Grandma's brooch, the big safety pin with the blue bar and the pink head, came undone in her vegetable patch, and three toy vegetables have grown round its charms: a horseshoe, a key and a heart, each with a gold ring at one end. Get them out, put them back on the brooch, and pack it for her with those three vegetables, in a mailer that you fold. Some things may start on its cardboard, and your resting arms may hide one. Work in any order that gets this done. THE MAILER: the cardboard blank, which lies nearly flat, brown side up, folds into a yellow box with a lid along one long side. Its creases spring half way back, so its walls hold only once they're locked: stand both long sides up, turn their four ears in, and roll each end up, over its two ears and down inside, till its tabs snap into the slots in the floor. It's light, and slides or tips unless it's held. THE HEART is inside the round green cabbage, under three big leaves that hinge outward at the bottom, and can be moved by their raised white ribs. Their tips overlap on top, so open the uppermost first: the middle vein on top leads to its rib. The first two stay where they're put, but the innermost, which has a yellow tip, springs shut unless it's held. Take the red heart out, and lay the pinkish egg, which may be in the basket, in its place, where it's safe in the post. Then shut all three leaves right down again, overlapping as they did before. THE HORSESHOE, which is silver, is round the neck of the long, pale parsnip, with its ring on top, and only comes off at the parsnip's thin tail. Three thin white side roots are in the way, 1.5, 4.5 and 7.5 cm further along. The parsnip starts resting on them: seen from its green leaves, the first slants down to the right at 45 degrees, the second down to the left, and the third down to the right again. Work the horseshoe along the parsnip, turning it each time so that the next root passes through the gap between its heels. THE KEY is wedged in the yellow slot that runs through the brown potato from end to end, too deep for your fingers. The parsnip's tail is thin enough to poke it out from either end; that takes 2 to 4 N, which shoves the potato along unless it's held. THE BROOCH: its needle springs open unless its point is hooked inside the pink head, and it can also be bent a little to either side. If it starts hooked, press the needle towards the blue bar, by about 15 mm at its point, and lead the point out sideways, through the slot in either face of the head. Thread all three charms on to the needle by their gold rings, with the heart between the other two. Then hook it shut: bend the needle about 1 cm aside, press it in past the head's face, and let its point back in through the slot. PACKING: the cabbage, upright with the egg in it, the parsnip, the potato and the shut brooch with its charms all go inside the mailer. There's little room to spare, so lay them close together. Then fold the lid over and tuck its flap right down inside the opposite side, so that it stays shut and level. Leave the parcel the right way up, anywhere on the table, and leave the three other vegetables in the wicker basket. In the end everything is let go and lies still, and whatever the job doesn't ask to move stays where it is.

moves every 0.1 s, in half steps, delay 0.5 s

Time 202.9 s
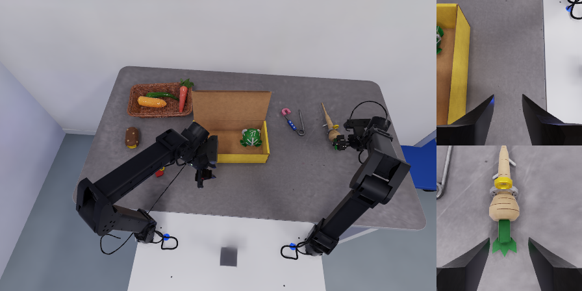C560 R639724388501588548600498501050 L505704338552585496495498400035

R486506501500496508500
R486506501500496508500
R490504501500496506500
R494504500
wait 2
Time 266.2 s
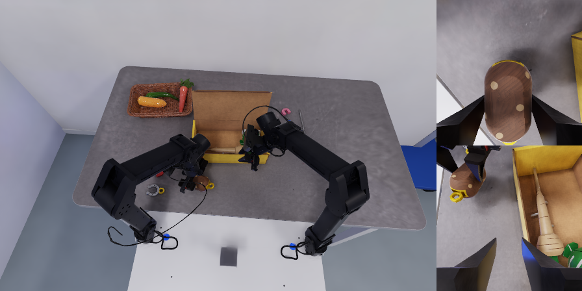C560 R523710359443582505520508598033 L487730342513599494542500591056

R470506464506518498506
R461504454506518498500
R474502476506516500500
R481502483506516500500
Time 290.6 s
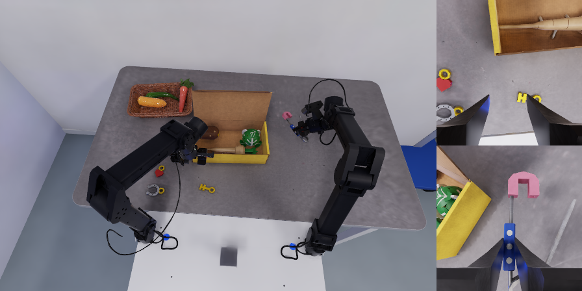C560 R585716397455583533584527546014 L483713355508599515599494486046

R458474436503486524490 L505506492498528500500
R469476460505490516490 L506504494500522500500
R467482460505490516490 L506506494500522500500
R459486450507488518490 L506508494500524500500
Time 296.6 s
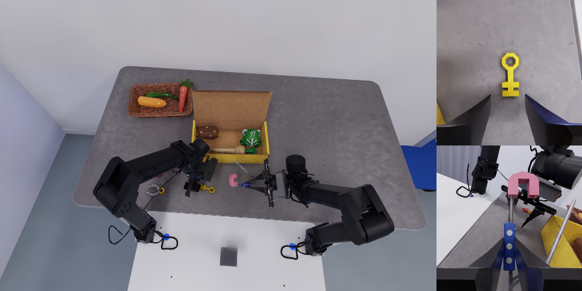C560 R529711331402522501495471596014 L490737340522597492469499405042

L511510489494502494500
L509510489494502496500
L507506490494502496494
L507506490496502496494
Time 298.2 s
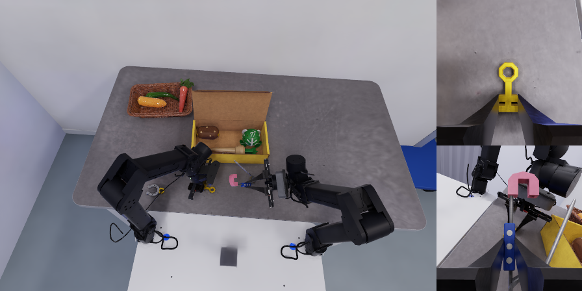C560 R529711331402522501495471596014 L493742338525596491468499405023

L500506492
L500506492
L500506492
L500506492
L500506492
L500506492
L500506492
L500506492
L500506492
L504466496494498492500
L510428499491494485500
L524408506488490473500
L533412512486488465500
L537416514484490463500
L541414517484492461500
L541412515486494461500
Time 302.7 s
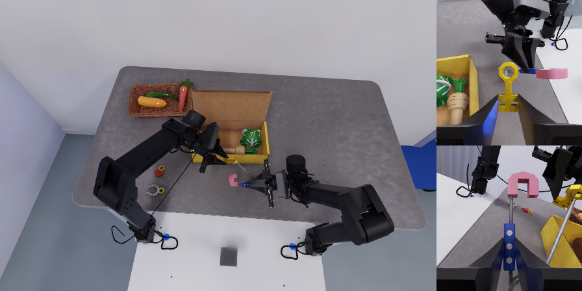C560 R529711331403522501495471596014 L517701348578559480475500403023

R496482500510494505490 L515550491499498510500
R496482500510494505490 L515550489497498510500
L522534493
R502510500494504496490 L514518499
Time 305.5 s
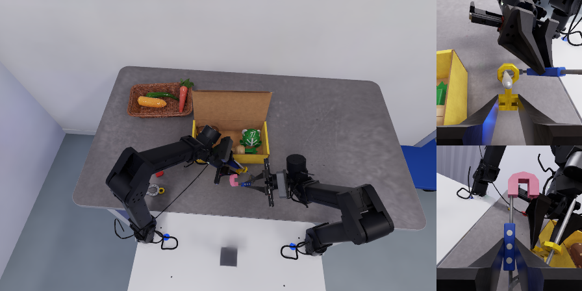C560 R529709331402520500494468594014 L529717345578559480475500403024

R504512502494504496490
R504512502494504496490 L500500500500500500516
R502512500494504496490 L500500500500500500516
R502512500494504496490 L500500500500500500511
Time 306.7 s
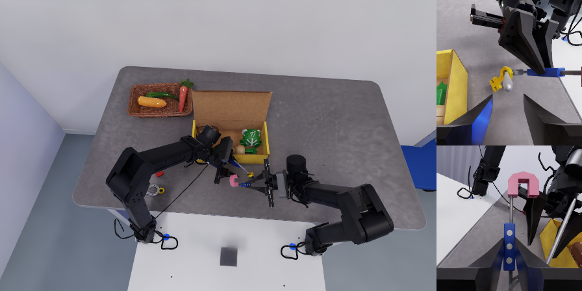C560 R529710331402520500494469595014 L529717345578559480475500403038

R502506502 L436512494481476523500
R502506504 L436514500482472525500
R502508502496502496490 L436514502484470525500
R502508502496502496490 L434516500484470525500
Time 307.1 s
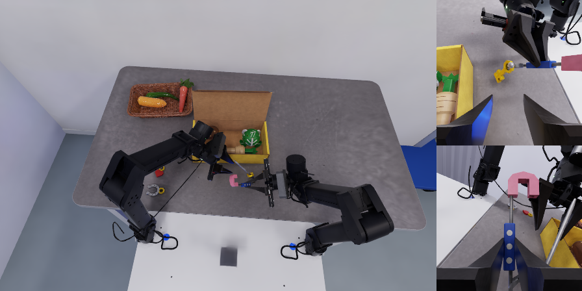C560 R529710331402521500493469595014 L521712347578560482479499402038

R502508502496502496490 L432516500484468525500
R502506502 L432514500485468523500
R502506502 L432514500487468523505
R502506502 L432514500487466523505
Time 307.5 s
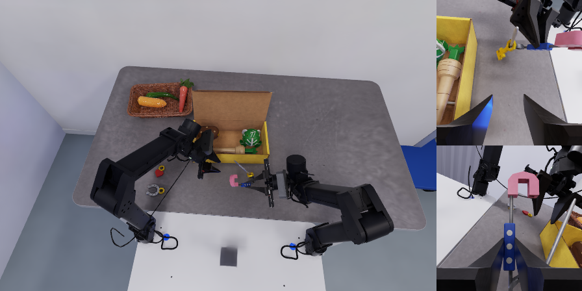C560 R529710331402520500494469595014 L509713348572569487494488401038

R502506502 L432516500489466523500
R502506502 L432514500491466523500
R502506502 L430514500491464521500
R500504502 L430514500491464521500
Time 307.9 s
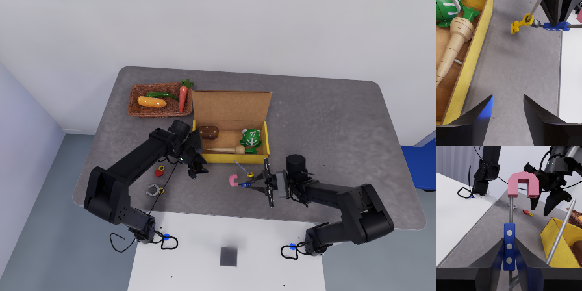C560 R529710331402521500493470595014 L497716349562578494517479404039

L430514500493464520500
L432514500495464518500
L430514500497462518505
L430514502497462518505
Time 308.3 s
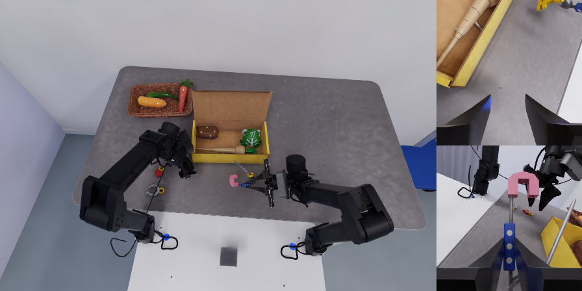C560 R529710331402521500493470595014 L484719350551586502540478411043

L432512502499462518500
L432512502499462516500
L436512504501464514500
L444510503503468512500
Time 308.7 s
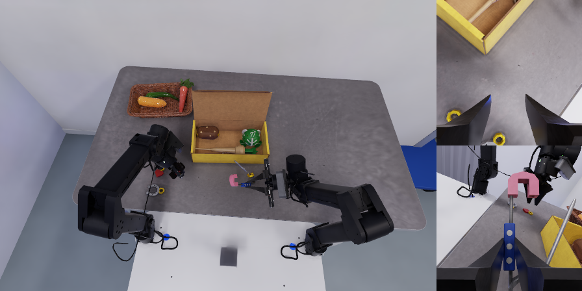C560 R529711331402522500494471595014 L471722351539592509562481424044

L456506503503474510500
L468510506502482508500
L478516507502488506500
L482516507504490506500
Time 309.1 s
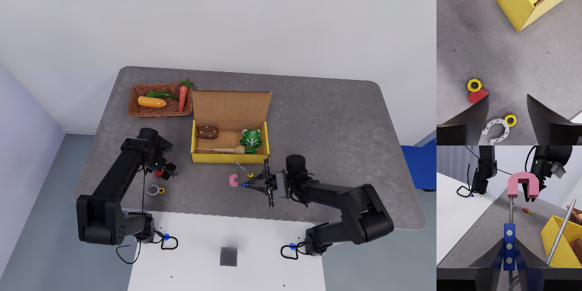C560 R529711331402522501494471595014 L458725352526595516580488441047

L486512507504492504500
L486510507504492504500
L486510507502492504500
L486510505502494504500
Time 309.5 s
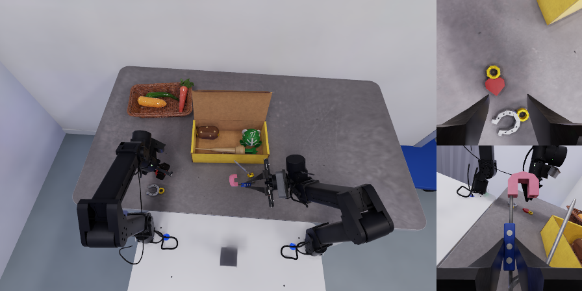C560 R529711331402522501494471595014 L450728352518596519588493453047

L488510505502494504500
L492506504
L494500504
L496498502
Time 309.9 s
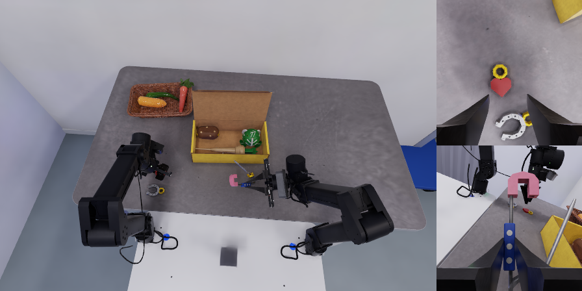C560 R529711331402522501494471595014 L448731353515597522590496457047

L496498500
L496498500
L496498502
L498498502
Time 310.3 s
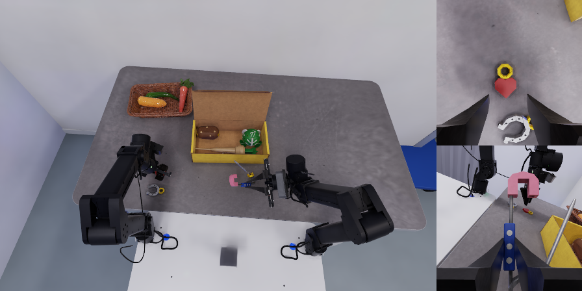C560 R529711331402522501494471595014 L447733354512597522591498459047

hold
L498496500
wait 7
L500514506500498500500
L500528508
L501526510502498502500
L501520510
L501518510502498500500
L500518508
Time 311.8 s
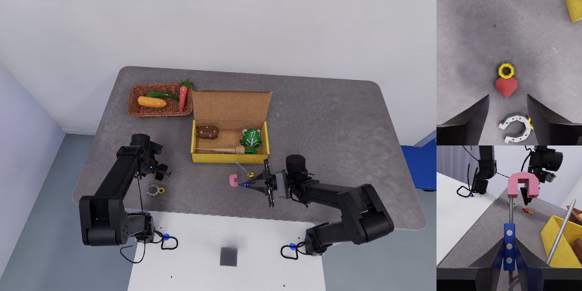C560 R529711331402522501494471595014 L446733354512597523592498460047

L502516508502498500500
L502514506
L500514506502498502500
L498514506
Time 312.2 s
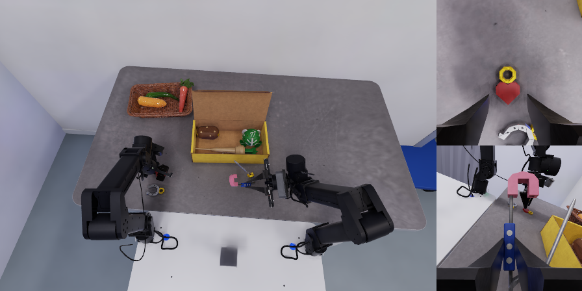C560 R529711331402522501494471595014 L446738355511597523592499461047

L498510504
L500504504500498500494
L500504502500498500494
L500504500500500500488
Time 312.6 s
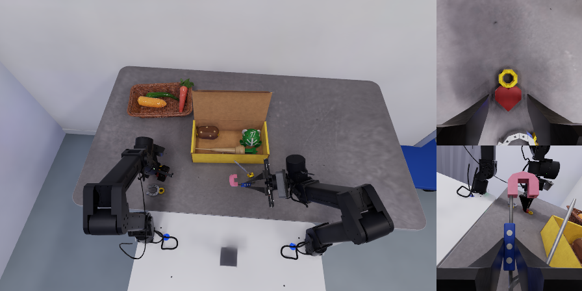C560 R529711331402522501494471595014 L446740356511597523593499462047

L500504500500500500488
L500504498500500500488
L500504498500500500488
L500504498500500500494
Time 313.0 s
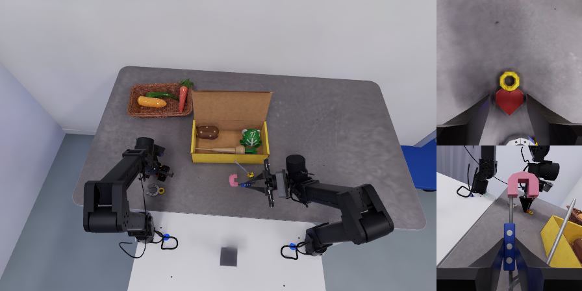C560 R529711331402522501494471595014 L446742357510597524593499463044

L500504498498500500494
L500504498498500500494
L500504498498500500504
hold
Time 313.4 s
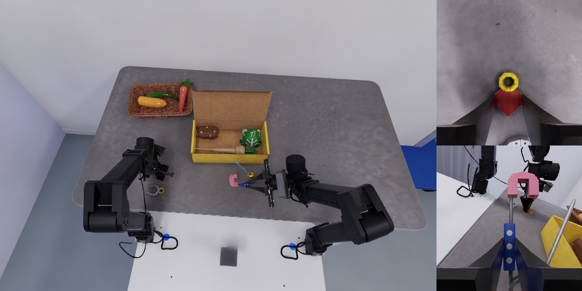C560 R529711331402522501494471595014 L446742357510596524593499463033

L500504498
L514466497498510496500
L528430496495518490500
L550424497495530484500
L562444492495538482500
L567458488495540482500
L568460492497540482500
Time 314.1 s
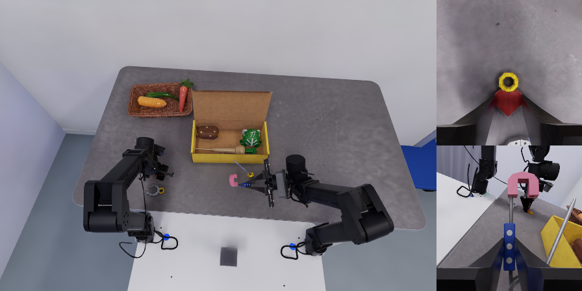C560 R529711331402522501494471595014 L446741357510597523593499463033

L568458494499540482500
L568458494501540480500
L568456494503540478500
L570456492503540478500
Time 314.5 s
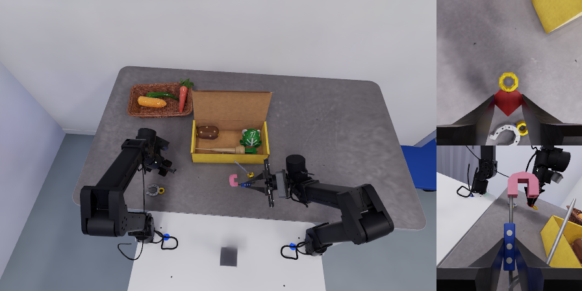C560 R529711331402522501494471595014 L455730356522596518585490448033

L570454492505540478500
L570456492507540478500
L568456494506538476500
L568454494506538476500
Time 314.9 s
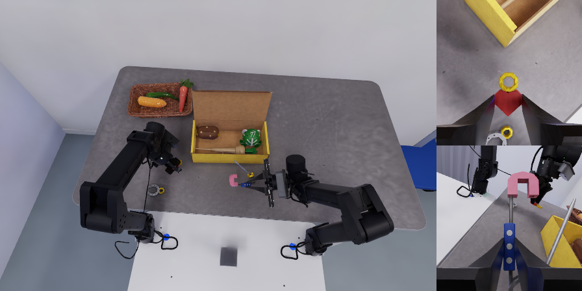C560 R529711331402522501494471595014 L468722354535593510568481429033

L568454492508538473500
L568454492510538473500
L568454492512536473500
L568454492512534471500
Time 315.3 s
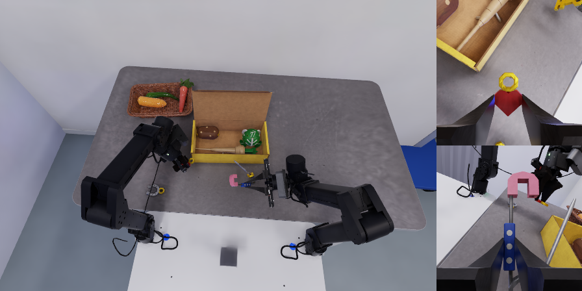C560 R529711331402522501494471595014 L480715353548588502547476415033

L566454494514534471500
L564454496516534471500
L564454494516534471500
L564454494516532471500
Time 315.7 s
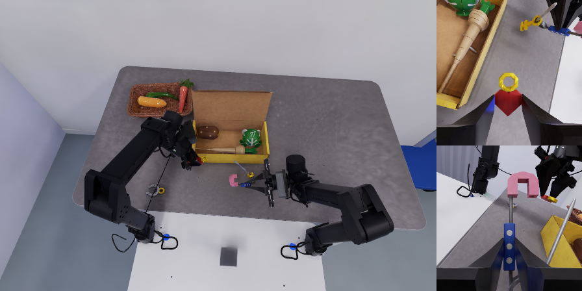C560 R529711331402522501494471595014 L493707352559580493523476406033

L550468495514526475500
L534482496513518483500
L524492497509512487500
L522492497507510490500
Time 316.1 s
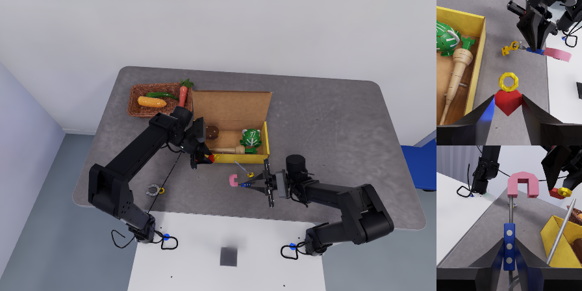C560 R529711331402522501494471595014 L504700350569571486500481402033

L520494495505510490500
L520496495505510490500
L520496495505510490500
L514494495503508492500
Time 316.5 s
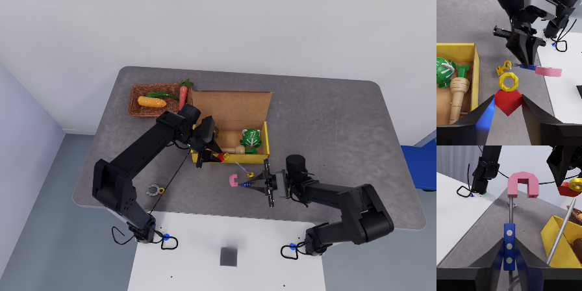C560 R529711331402522501494471595014 L512696350574564482484490402033

L508492496504504494500
L504492496
L502492496
L502494496
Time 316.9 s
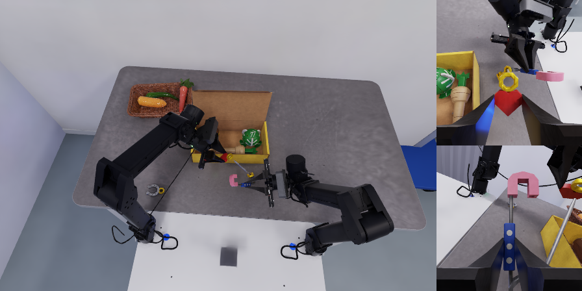C560 R529711331402522501494471595014 L515697349576562480479494402033

L502494498
L502494498
L502492498
L502492498
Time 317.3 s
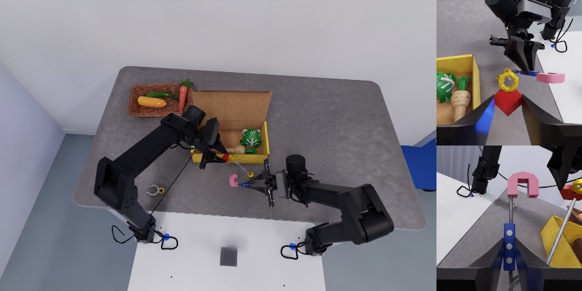C560 R529711331402522501494471595014 L516697349577561480478497403033

L502494498
L502494498
L502492498
L502492498
L502494498
L502494498
L512506493
L519520489
L521520489
L516514497
L514510499
L514512497
L522524495
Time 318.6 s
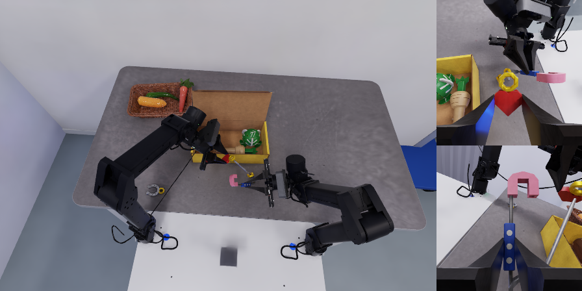C560 R529711331402522501494471595014 L517698348577561480477497403033

L530536492
L522524495
L520520497
L522520495
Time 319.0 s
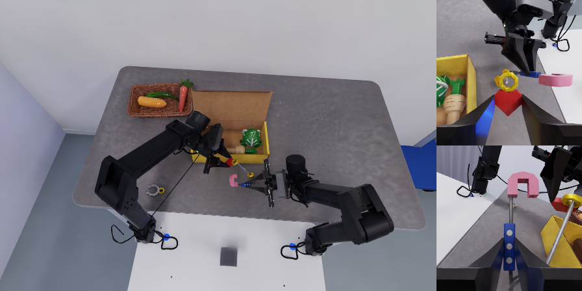C560 R529711331402522501494471595014 L520702347577561480477497403033

L522524495
L514512495
L512510495
L512510495
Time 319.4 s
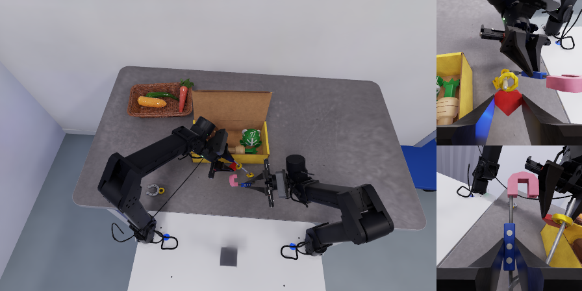C560 R529711331402522501494471595014 L524708346577561480477498403033

L512512495
L512510495
L512510495
L512510495
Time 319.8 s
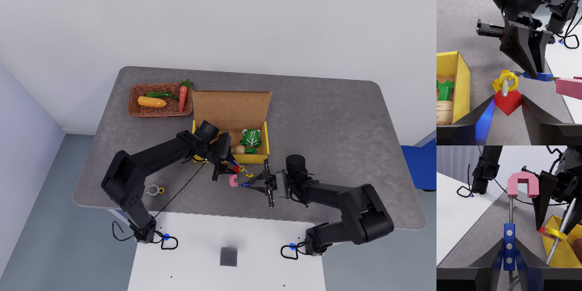C560 R529711331402522501494471595014 L527712345577561480477498403033

L510508495
L506502496
L504500498
L502498498
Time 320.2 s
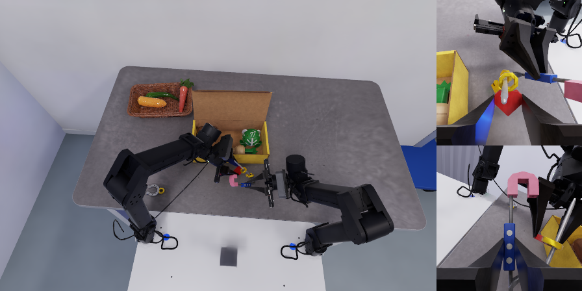C560 R529711331402522500494471595014 L528714345577561480477498403033

L502498498
L502496498
L502496498
L502496498
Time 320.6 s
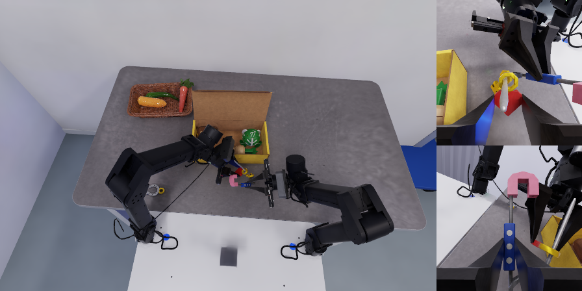C560 R529711331402522500494471595014 L530716344577561481477498403033

L502496498
L502496498
L502496498
L502498498
L502498498
L502496498
L502498498498502498516
L502498498498502498516
L502498498498502500511
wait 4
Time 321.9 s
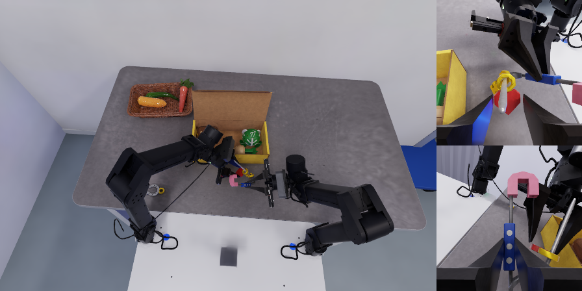C560 R529711331402522501494471595014 L530716344577560480477497403042

L466474508
L431448516
L416462509502498506500
L419496491503500514500
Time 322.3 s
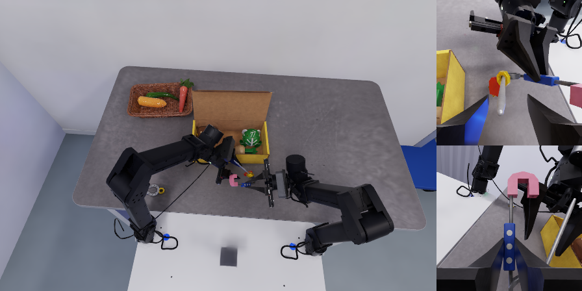C560 R529711331402522501494471595014 L530716344577560479476496403048

L425518483501500518500
L423522487503498520500
L421522487505498520500
L423522487505498520500
L421522487503498520506
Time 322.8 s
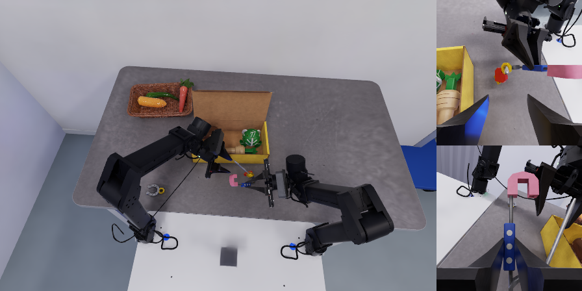C560 R529711331402522501494471595014 L519709346576562481478496402048

L421522485503498520506
L423522485503498520500
L423520485503498520500
L421520483503498520500
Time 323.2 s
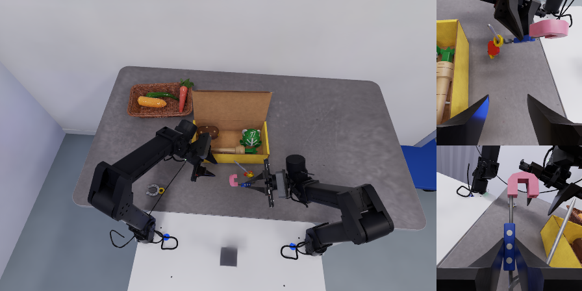C560 R529711331402522501494471595014 L505712344569570483481496402048

L421520483501498520500
L423520483501498520500
L421522483501498520500
L423520481501498518500
